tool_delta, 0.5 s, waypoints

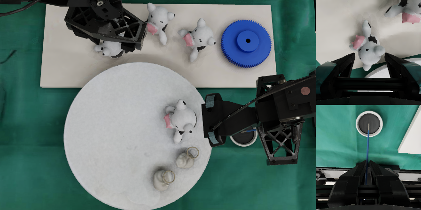R 238 557 71, 29 96 -3, -4 4 100, 2. L -83 599 259, 1 100 0, 96 -1 -29, 55. Camera 677, 3 98 20, 100 -3 0

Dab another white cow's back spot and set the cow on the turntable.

R500502510500497500498 L500499503501499500501
